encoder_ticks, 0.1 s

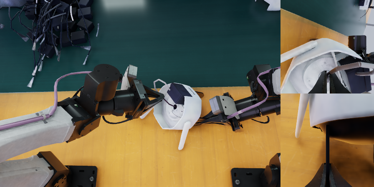R joints 2 103 30 -33 -63 -108, 163 -125 41, -15 89 -44, 99 17 0, 3. L joints -40 77 23 21 27 -79, 210 4 111, 28 -82 -50, 25 -44 86, 3. Camera -12 -15 690, 37 11 -92, 2 -99 -11
2071,3219,2393,1669,1331,824,3,1593,2926,2306,2282,2354,1153,3

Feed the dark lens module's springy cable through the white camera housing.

2071,3219,2393,1669,1330,824,0,1624,2900,2354,2124,2379,1134,0
